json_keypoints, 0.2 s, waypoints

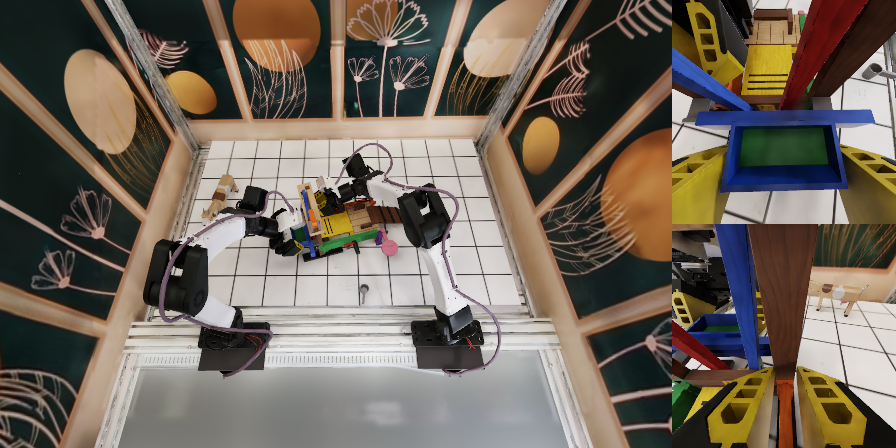R 384 78 102, -24 92 -32, 97 26 0, 20. L 283 131 94, 16 -68 -71, -97 -24 1, 80. Camera -182 3 951, 51 1 -86, -1 -100 -1
{"right": {"points": [413.4, -32.0, 140.0, 364.7, 72.8, 102.1, 403.2, 83.1, 102.0]}, "left": {"points": [263.3, 212.2, 180.2, 234.3, 118.4, 95.0, 331.3, 142.8, 93.8]}}

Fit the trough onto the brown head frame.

{"right": {"points": [415.0, -32.1, 140.3, 375.0, 74.8, 102.1, 394.3, 80.1, 102.0]}, "left": {"points": [264.2, 213.6, 180.4, 256.1, 125.0, 94.7, 313.3, 140.0, 94.2]}}
